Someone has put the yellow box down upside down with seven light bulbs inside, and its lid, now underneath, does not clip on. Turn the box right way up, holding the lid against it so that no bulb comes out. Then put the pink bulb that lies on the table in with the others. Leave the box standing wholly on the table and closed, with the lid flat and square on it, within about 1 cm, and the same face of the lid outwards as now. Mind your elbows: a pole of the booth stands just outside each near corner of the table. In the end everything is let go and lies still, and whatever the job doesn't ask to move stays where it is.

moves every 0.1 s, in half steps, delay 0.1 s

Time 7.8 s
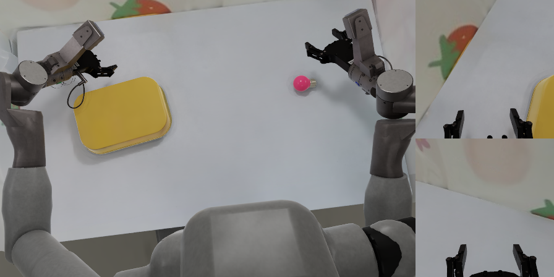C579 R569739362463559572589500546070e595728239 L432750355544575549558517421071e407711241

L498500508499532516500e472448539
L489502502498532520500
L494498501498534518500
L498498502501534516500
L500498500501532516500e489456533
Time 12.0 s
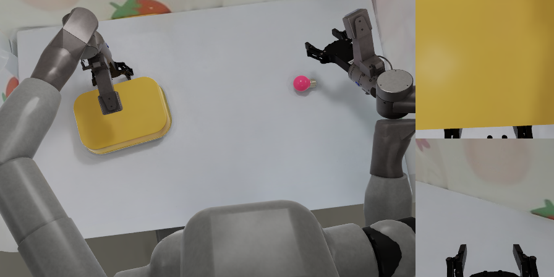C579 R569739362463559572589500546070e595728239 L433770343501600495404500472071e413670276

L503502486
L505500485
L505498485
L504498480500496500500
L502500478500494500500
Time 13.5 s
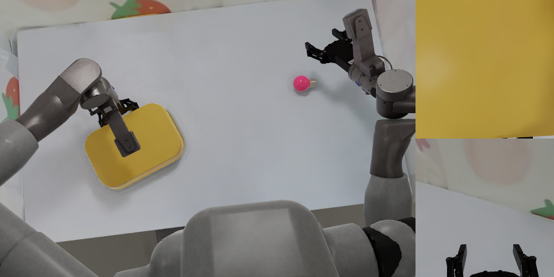C579 R569739362463559572589500546070e595728239 L441770314502600496410500457071e396666260

L531500459500514500500
L534500452500518500500
L531500457498514500500
L527500456500514500500
L531500447500520500500
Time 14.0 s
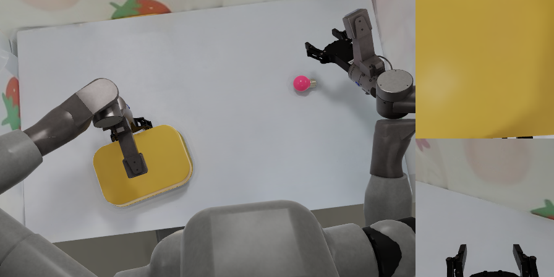C579 R569739362463559572589500546070e595728239 L448770306501600495406500467071e395665258

L527502454498516500500
L525500454500516500500
L527500444500518500500
L524500452498514500500e498490500
L520502451500514500500e498490500
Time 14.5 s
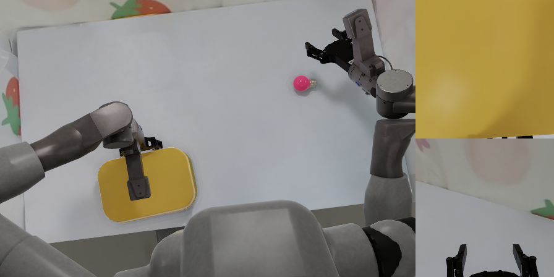C579 R569739362463559572589500546070e595728239 L454770293501600495402500482071e393665257

L522500443500520500500
L518500451498516500500
L515500454500514500500
L514500448500516500500
L516502440498516500500
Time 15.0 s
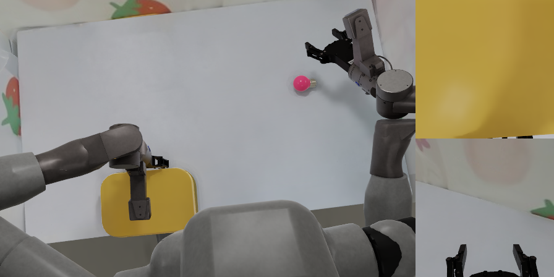C579 R569739362463559572589500546070e595728239 L459770281500600496400500497071e393664256

L512502449498514500500
L509502465498510500500
L505502475498506500500
L503492495
L501482506e504478509
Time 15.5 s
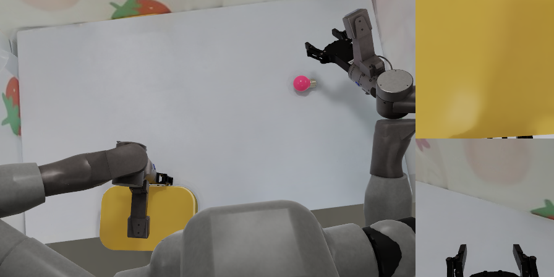C579 R569739362463559572589500546070e595728239 L461770274500600495400500504071e392664255

L502454523e503462507
L500434531
L501454525
L501484515
hold
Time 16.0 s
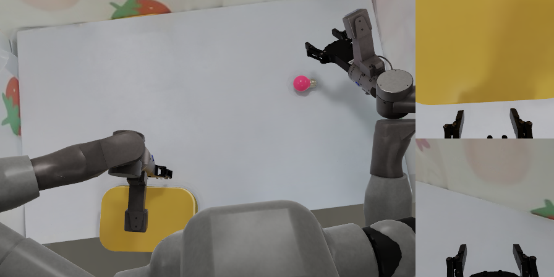C579 R569739362463559572589500546070e595728239 L461760277500600495400500504071e393658255

hold
L516496509499496496500
L533494519494492491500
L549494532497488483500
L554496537502486478500
L560496534505480476500
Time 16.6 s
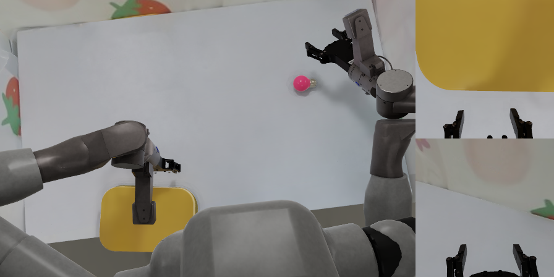C579 R569739362463559572589500546070e595728239 L469759281509599493400509499071e394658257

L564498535507478477500
L542500523505486487500
L542500523505486487500
L557500530506480481500
L545500521503486484500
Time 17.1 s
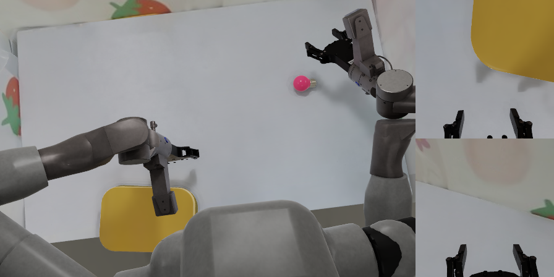C579 R569739362463559572589500546070e595728239 L484758290528596502406528482071e395663259

L545502519505488485500
L557500530510484480500
L545502519507488485500e504532501
L545502519507490483500e504536499
L560500528511486478500
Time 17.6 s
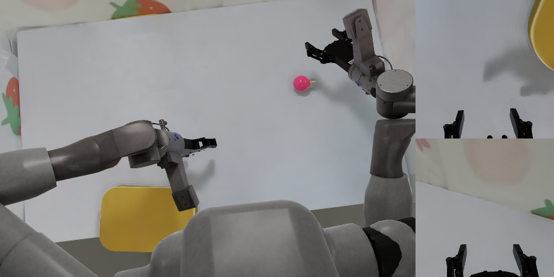C579 R569739362463559572589500546070e595728239 L495758295541590512413543476071e396669260

L545502519507490483500
L546502515509494484500
L556502525513492478500
L553504519508496479500
L542504514507498483500
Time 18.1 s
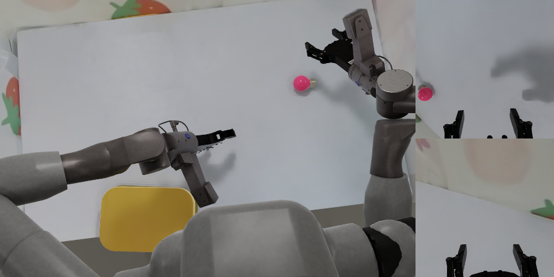C579 R569739362463559572589500546070e595728239 L509757301556580523424560475071e398677260

L522502511478462479500
L507504504444426473500
L500502502434414473500e496570456
L500502498434414473500e502576451
L505500495434414471500
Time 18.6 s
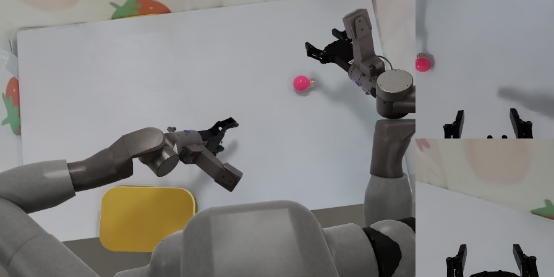C579 R569739362463559572589500546070e595728239 L511758303558578525462553424071e399687256

L503500496434414471500
L504500499434414471500
L504500499434412471500
L505500497434412471500
L505500495435414469500
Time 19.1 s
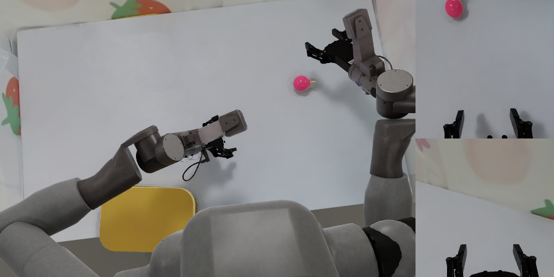C579 R569739362463559572589500546070e595728239 L511758303557578525542498409071e406707243

L507500495433412466500
L505502495431410466500
L496506497423404468500e599554444
L497508493411392464500e586540456
L473498482429418466500e527516456
